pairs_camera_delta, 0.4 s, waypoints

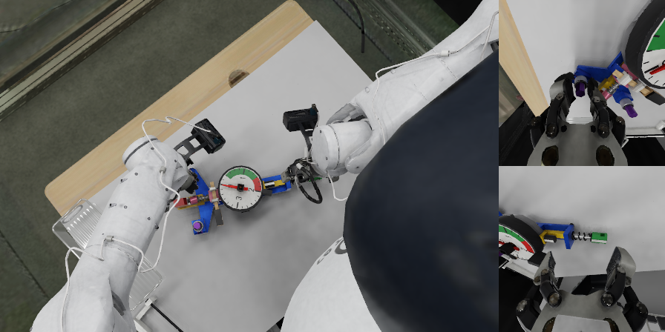R 124 19 1014, -18 21 96, 96 -17 21, 100. L -140 21 1043, 11 6 99, 66 74 -12, 24. Camera 1082, 0 -18 -98

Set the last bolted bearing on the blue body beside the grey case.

R: position x=+0 y=+0 z=+1 rotation rx=+0.1 ry=+0.2 rz=-0.1 grip=-1 | L: position x=+1 y=+3 z=-1 rotation rx=+0.0 ry=+0.3 rz=-0.1 grip=-24
